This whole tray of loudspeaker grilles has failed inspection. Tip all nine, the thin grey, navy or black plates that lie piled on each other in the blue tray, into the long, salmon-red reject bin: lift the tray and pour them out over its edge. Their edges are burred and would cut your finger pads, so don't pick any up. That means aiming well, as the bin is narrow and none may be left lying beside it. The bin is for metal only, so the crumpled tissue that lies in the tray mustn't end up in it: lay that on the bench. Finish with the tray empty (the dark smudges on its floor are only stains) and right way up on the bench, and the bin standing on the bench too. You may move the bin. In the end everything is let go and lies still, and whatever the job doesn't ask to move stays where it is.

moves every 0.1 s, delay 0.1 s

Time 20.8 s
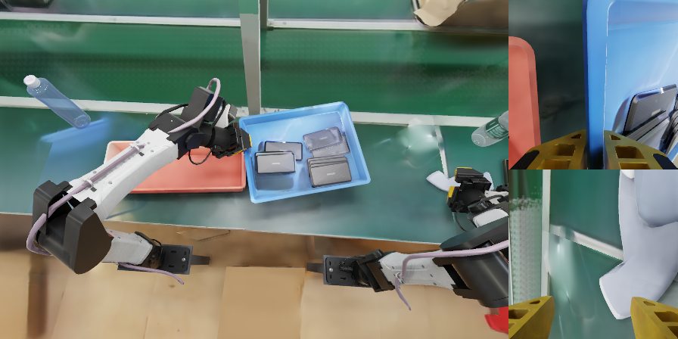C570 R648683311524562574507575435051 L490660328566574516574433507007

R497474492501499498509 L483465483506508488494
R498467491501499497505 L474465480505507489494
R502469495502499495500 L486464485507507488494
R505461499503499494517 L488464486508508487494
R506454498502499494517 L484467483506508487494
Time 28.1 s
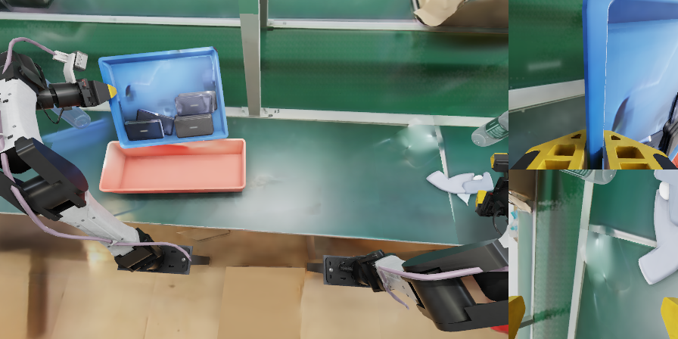C570 R645655304525561575509576435093 L400645365563555554577449462007

L511471479524505505494
L507471473525503505494
L505475468523502505494
L505480467522501505494
L506483467521501505494
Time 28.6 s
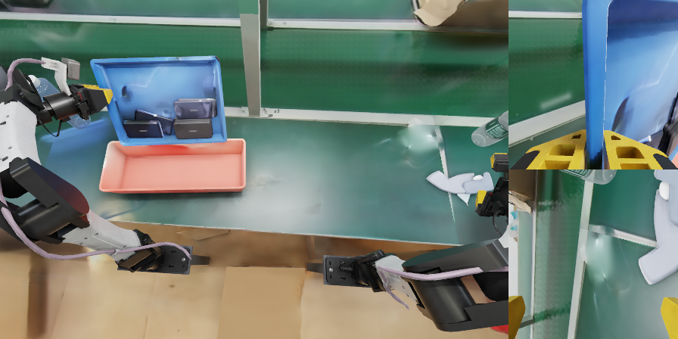C570 R645655304525561575509576435093 L401639359564540566577469444007

L506484466520500505494
L509481465518499505494
L511479465517498506494
L515475465515496508494
L516475467512494510494
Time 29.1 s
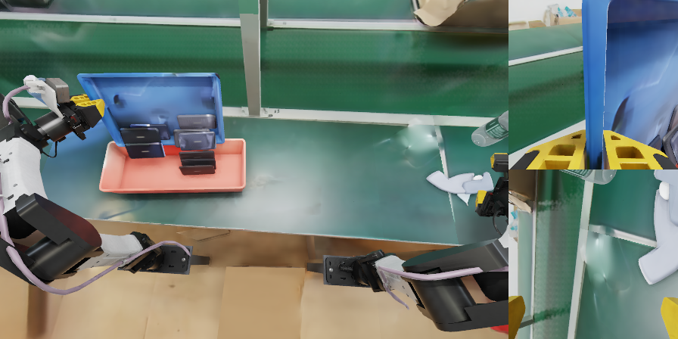C570 R645655304525561575509576435093 L402631347561523576579492439007

L517476469510492511494
L516480472509490514494
L515485475508489515494
L513488477508489516494
L512490481508489517494
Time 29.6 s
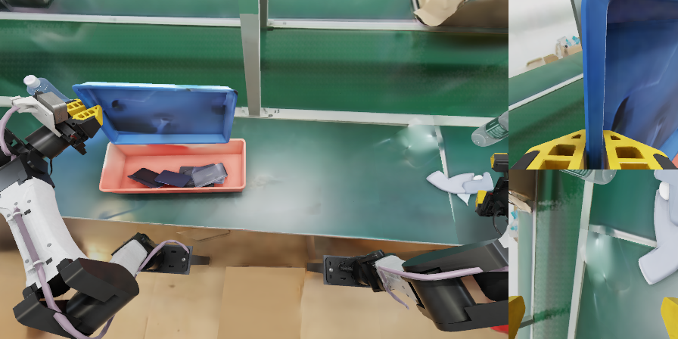C570 R645655304525561575509576435093 L413615332558513580578517440007

L511492483508490518494
L509495487508491517494
L507499491507492516494
L501504497504491512494
L498507501502492509494
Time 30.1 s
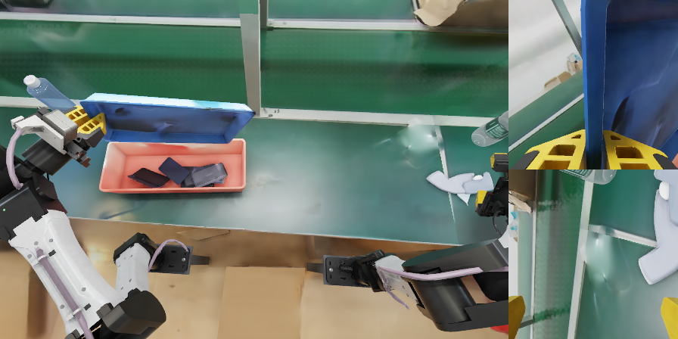C570 R645655304525561575509575435093 L422605322558508581573539444007

L492511506499491507494
L489513508498490505494
L487512509499490505494
L486511509499489505494
L486511509499489505494
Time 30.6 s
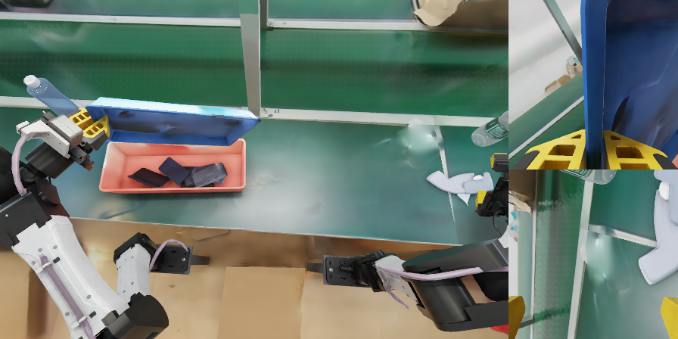C570 R645655304525561575509575435093 L424605321559508581571542444007

L486511509499489505494
L486511509498490505494
L486509509498490504494
L488507508498491503494
L490506506498493501494
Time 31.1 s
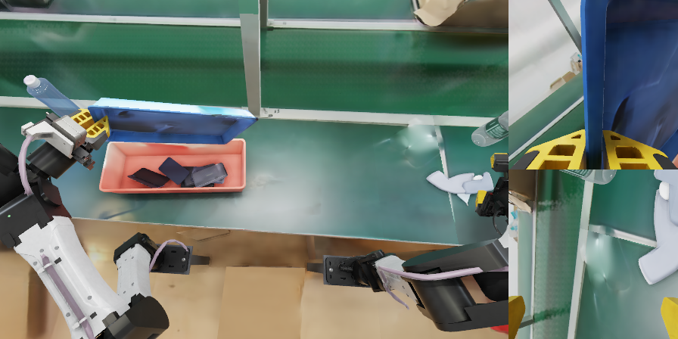C570 R645655304525561575509575435093 L423606322555510583572545447007

L492503504499495501494
L495501503499497500494
L497500501
hold
hold
